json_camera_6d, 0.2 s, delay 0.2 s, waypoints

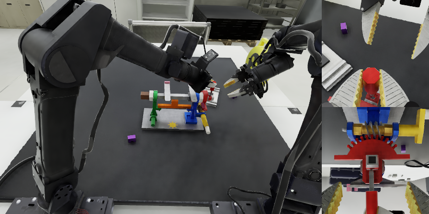R 250 -64 622, -80 44 41, -1 67 -74, 53. L 181 -85 602, 79 17 59, 36 64 -68, 13. Camera 522, 4 -76 -65
{"right": {"position": [0.250, -0.064, 0.622], "rotation": [0.600, 0.599, 0.530, -0.013, 0.670, -0.742], "gripper": 0.053}, "left": {"position": [0.181, -0.085, 0.602], "rotation": [0.494, -0.748, -0.442, 0.365, 0.640, -0.676], "gripper": 0.013}}

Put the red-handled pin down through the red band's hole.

{"right": {"position": [0.250, -0.064, 0.622], "rotation": [0.596, 0.607, 0.525, -0.014, 0.662, -0.749], "gripper": 0.054}, "left": {"position": [0.180, -0.076, 0.610], "rotation": [0.508, -0.750, -0.424, 0.365, 0.633, -0.682], "gripper": 0.000}}
